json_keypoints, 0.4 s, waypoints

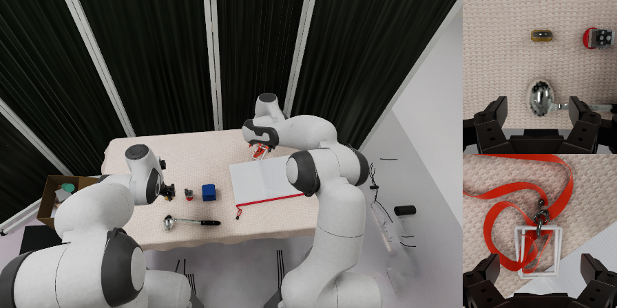R 676 -128 60, -2 -1 -100, -45 -89 1, 80. L 358 293 152, -1 0 -100, 11 -99 0, 62. Camera -105 11 1156, 56 0 -83, 0 -100 0
{"right": {"points": [677.5, -127.2, 179.7, 698.3, -83.4, 59.0, 653.1, -172.5, 60.3]}, "left": {"points": [358.5, 293.1, 272.1, 362.4, 252.0, 152.2, 353.2, 333.3, 152.0]}}

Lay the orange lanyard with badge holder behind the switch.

{"right": {"points": [682.9, -129.3, 141.7, 705.1, -85.2, 21.5, 660.4, -174.7, 22.0]}, "left": {"points": [358.6, 293.3, 272.2, 362.7, 252.2, 152.3, 353.4, 333.2, 152.0]}}
